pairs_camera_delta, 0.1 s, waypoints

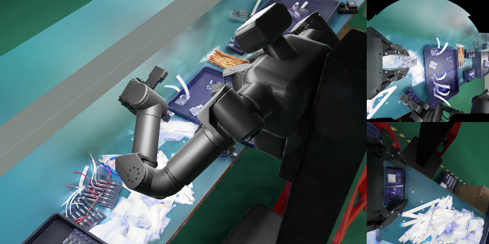R 102 131 1638, -3 93 38, -100 -6 6, 104. L -75 -21 1661, 35 29 89, 79 43 -44, 40. Camera 1253, 0 -71 -70

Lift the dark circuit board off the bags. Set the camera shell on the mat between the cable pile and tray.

R: position x=+4 y=+9 z=+2 rotation rx=+0.4 ry=+0.5 rz=+0.3 grip=-18 | L: position x=+4 y=-5 z=+6 rotation rx=+0.4 ry=+0.2 rz=+0.3 grip=-12
